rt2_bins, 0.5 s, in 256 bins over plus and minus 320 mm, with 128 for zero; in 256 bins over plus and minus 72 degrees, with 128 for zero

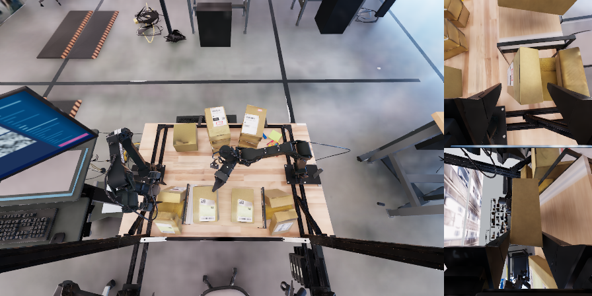R -143 49 255, -81 52 -26, 28 -5 -96, 47. L -155 313 220, 0 -49 -87, -99 11 -6, 79. Camera -302 8 1051, 43 1 -90, 0 -100 -1

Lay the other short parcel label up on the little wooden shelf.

0 126 125 110 131 127 121 170 128 128 128 128 128 128 0
